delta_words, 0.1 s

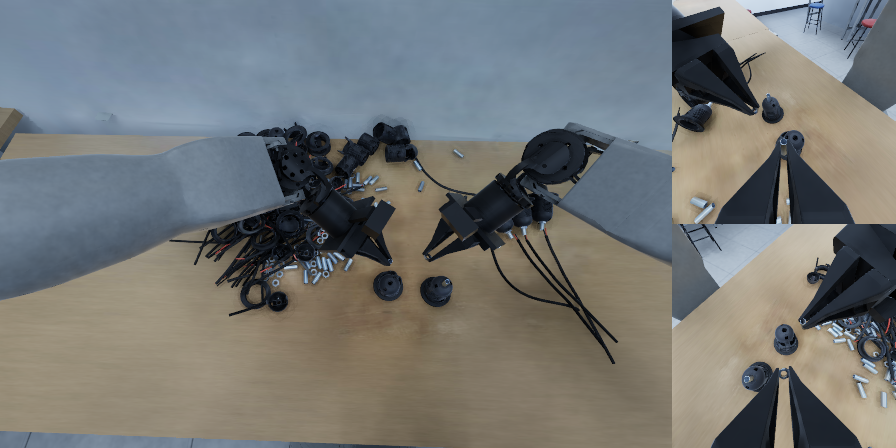R 154 474 166, -60 71 -37, -52 0 85, 11. L 74 475 158, 71 54 -45, -54 2 -84, 7. Base. Head 0 62. Camera 573, -1 91 42, 100 1 0

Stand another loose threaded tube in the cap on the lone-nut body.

R right 0 tipaway 0 close 11 L right 1 down 4 near 3 ccw 1 close 7 B500500500 E500500
